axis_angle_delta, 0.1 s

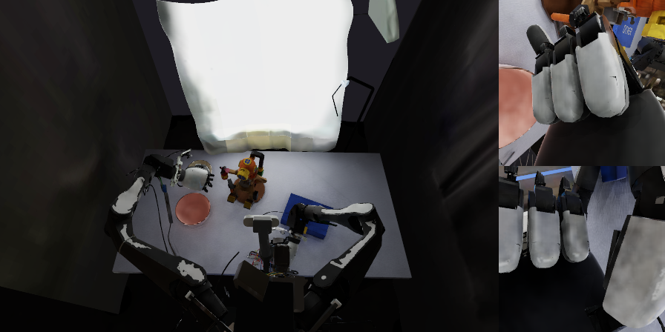R 189 -27 15, 1 50 -87, 100 -1 0, 28, tips 33 101 75, 35 47 79, 22 77 10, 38 76 -3, 52 74 -17. L 481 262 137, 25 7 -97, -27 -95 -14, 60, tips 30 -111 77, 31 -25 80, 21 -71 12, 36 -70 -1, 51 -70 -13. Camera -127 9 1200, 53 3 -85, 4 -100 -2

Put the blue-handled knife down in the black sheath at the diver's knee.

right position: 0.0 0.0 -0.1; rotation: 0.02 0.83 0.55 0.1; gripper: 2.5; thumb: 0.0 0.1 0.0; index: 0.0 -0.1 0.0
left position: 0.0 0.0 0.0; gripper: 6.6; thumb: 0.0 0.0 0.0; index: 0.0 -0.1 0.0
